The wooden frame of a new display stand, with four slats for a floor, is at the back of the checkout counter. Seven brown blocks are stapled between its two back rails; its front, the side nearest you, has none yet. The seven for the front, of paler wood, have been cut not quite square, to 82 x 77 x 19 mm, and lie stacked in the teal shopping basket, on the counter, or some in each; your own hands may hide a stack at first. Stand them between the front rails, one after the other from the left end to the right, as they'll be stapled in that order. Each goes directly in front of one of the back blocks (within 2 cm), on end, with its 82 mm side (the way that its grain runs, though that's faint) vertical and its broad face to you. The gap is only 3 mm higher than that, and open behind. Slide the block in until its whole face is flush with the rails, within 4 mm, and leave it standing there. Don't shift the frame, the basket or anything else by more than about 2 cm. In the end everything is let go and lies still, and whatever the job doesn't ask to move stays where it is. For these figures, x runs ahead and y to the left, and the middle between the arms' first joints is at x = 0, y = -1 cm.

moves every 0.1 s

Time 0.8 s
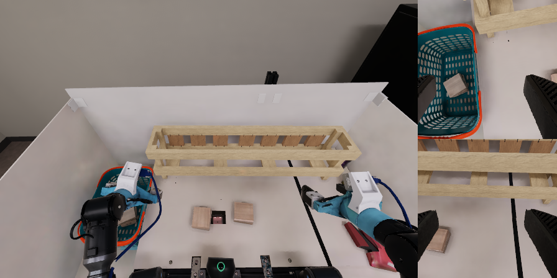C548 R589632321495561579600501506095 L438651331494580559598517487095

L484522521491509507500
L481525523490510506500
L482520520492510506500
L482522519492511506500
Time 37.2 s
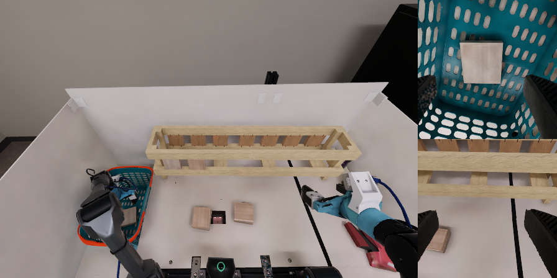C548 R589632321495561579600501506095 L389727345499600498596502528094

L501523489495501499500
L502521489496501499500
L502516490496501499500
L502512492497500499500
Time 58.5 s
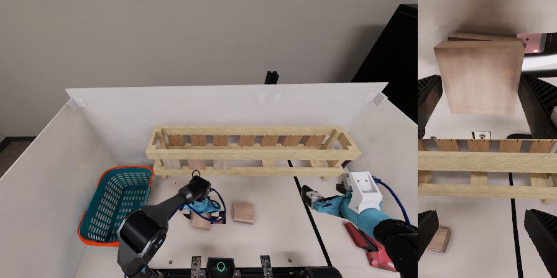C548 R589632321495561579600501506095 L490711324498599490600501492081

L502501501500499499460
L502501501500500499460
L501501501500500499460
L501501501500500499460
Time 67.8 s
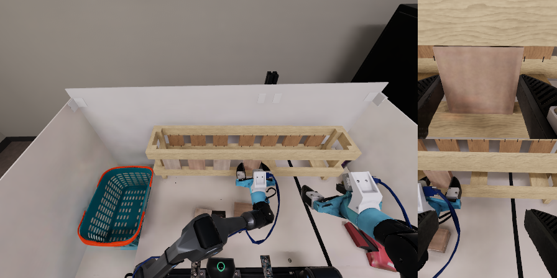C548 R589632321495561579600501506095 L549677374501510599600500499077

L500501500499500500512
L500501500499500500510
hold
R494503502499495498500 L500500490
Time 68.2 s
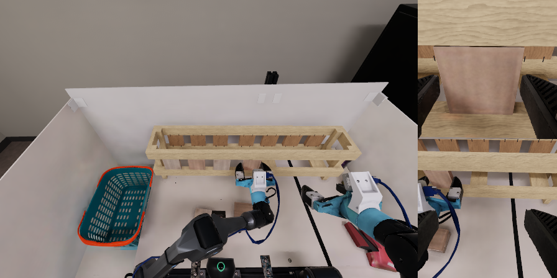C548 R589632321495561579600501506095 L549677374501510599600500499087

R489505504498491496500 L500500480498501500500
R483508507497486493500 L495491471496503498508
R479511509496483491500 L493480464495505495508
R483510508497486493500 L494477470496505494505
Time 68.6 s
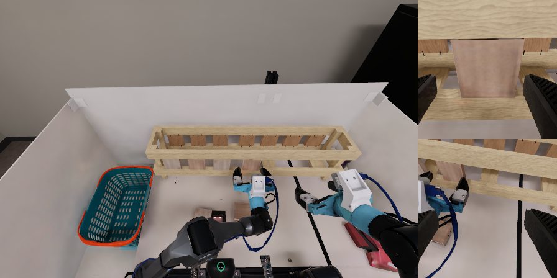C548 R583634323487563576598495520095 L546675367504514599600501496094

R486509507497487492500 L491470481497504492500
R486508507498487492500 L487467489497504492500
R483508508497486492500 L484463492497504491500
R487506506498489494500 L487470494497503492500
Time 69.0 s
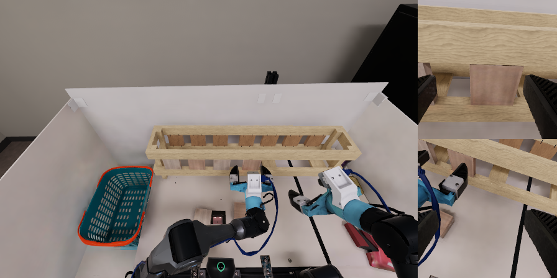C548 R579637324482567572593488534095 L542664363508515599599493493094

R487506506499489494500 L485471497498503493500
R486505506499488494500 L481471500498503493500
R483507507499486493500 L478467501498503492500
R486505506499489494500 L483472500498503493500
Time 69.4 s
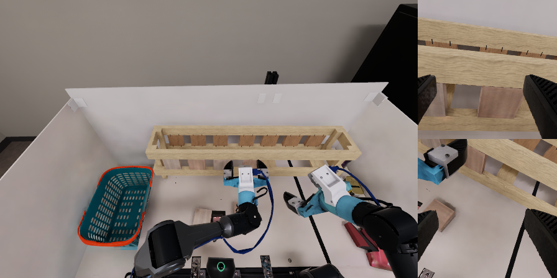C548 R575640326479570568587483545095 L536654363511515598598484491094

R485504506499489494500 L482472502499503493500
R484505506499488494500 L479472505500504493500
R483506507499487493500 L476469507500505493500
R488503506500490494500 L482474505501504494500
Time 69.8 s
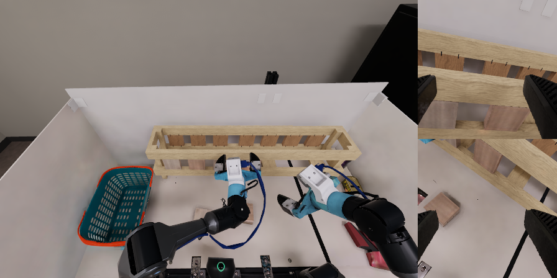C548 R570642327475574563580479557095 L528645365514514598597477489094

R486503506501489494500 L482475509503505495500
R485503506501488493500 L480476514504505495500
R484504507501486492500 L478474518504507495500
R488503506501490494500 L482477514503505495500
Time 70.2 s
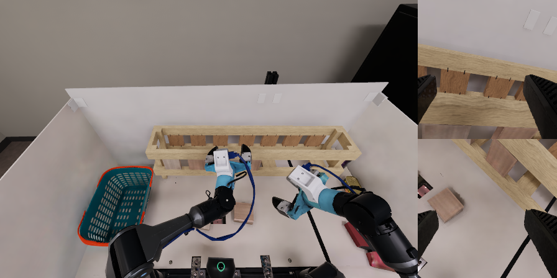C548 R565645328472576558570475567095 L520638370518510598595473485094

R487503506501489494500 L482479515503505497500
R485504506500488494500 L480482518503506498500
R483505506500486492500 L477482521503507498500
R486503505501489494500 L481485516503506498500
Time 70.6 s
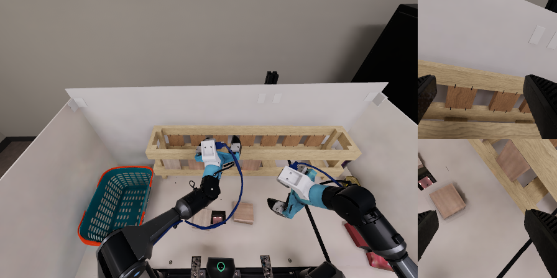C548 R561648329471579553560472575095 L513634377522507597594471481094

R485505504500489494500 L480483513502506499500
R484505504500488494500 L476482512501506500500
R482507505500487493500 L472480514501506500500
R486505504501490494500 L477482510502504499500
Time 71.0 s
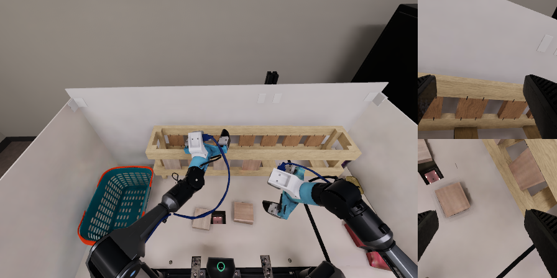C548 R555651329469583547547470583095 L502630383526507596593472477094

R485506504501489494500 L477480508501504499500
R483507505501487493500 L474477506500504500500
R480508505501485493500 L470475506500505501500
R475512505500482491500 L466474506500503501500
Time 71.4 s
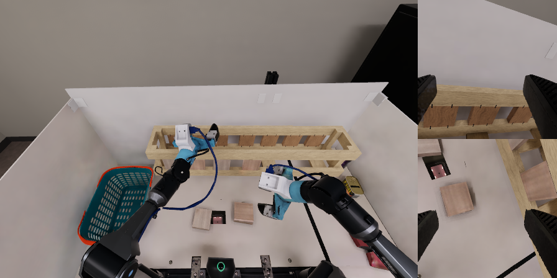C548 R549654330469585542532468589095 L492626387528508596593472475094

R472514505500480490500 L467476504499502501500
R469516504500478489500 L479483501
R468517504501477489500 L492488498
R468517504502477489500 L500491497
